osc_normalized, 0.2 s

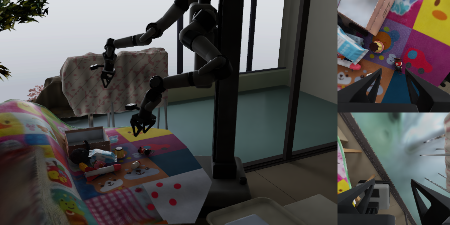R 596 -293 167, 17 0 -99, 0 -100 1, 89. L 325 329 114, 26 -15 -95, -60 -80 -4, 57. Base. Camera 122 1990 822, 4 -94 -34, -100 -4 0

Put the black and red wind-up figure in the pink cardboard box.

[0.012, -0.005, -0.020, 0.001, -0.004, 0.002, -0.99, -0.055, 0.004, -0.090, -0.009, 0.039, -0.016, -0.28, 0.000, 0.000, 0.000]
